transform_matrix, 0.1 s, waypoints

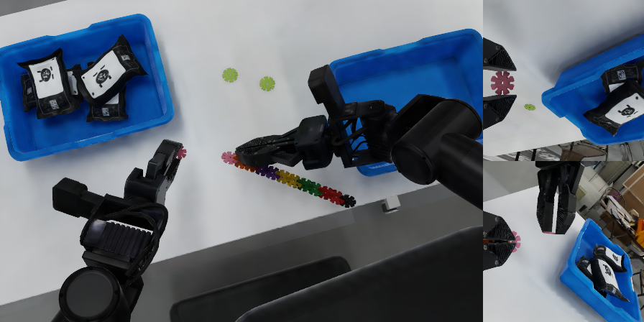R 357 -12 113, 18 86 -47, 68 -46 -58, 2. L 393 113 107, 61 -39 -69, 60 -34 73, 31. Camera 149 49 1008, 21 -6 -97, -26 -97 0
right matrix: 0.714 0.676 0.184 0.357 0.213 -0.459 0.863 -0.012 0.667 -0.577 -0.471 0.113; gripper: 0.002
left matrix: 0.516 0.597 0.614 0.393 0.856 -0.341 -0.388 0.113 -0.023 0.726 -0.687 0.107; gripper: 0.031

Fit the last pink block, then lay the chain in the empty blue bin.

right matrix: 0.713 0.676 0.184 0.357 0.213 -0.459 0.862 -0.012 0.668 -0.576 -0.472 0.114; gripper: 0.000
left matrix: 0.531 0.556 0.639 0.390 0.847 -0.333 -0.415 0.098 -0.018 0.761 -0.648 0.106; gripper: 0.016
